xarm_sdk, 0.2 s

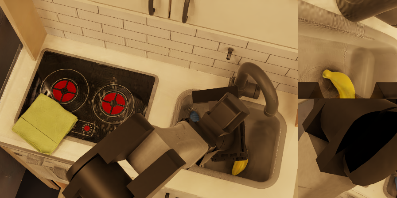R 375 -327 -42, 38 -46 -81, 13 -84 53, 24. Camera 100 -195 915, 35 9 -93, 26 -96 0
arm.set_servo_cartesian([375.3, -327.3, -42.3, 146.6, -14.7, 18.5])
arm.set_gripper_position(280)

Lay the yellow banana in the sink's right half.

arm.set_servo_cartesian([379.3, -336.0, -38.0, 145.2, -15.4, 17.5])
arm.set_gripper_position(204)
